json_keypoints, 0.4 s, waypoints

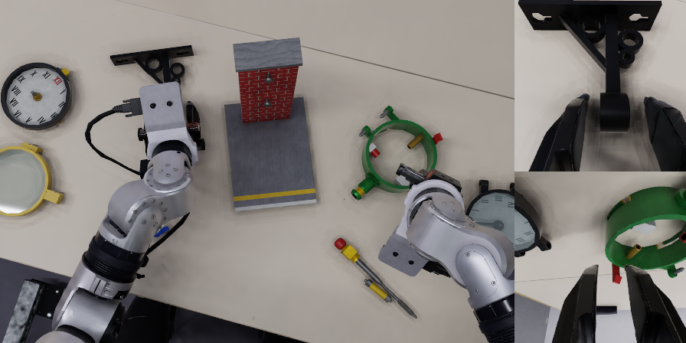R 326 -220 76, 47 -14 -87, 29 96 0, 21. L 379 133 17, 74 23 -63, 30 -95 0, 40. Camera 142 -30 848, 20 4 -98, 18 -98 0
{"right": {"points": [269.1, -202.8, 179.8, 320.0, -239.2, 75.5, 332.0, -200.1, 75.6]}, "left": {"points": [289.9, 104.8, 92.1, 388.0, 103.8, 16.7, 369.8, 161.5, 16.5]}}

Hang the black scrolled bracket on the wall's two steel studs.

{"right": {"points": [269.2, -202.7, 180.0, 320.2, -238.9, 75.6, 332.0, -200.3, 75.8]}, "left": {"points": [290.4, 105.9, 92.0, 387.9, 107.8, 16.9, 371.1, 160.5, 16.7]}}
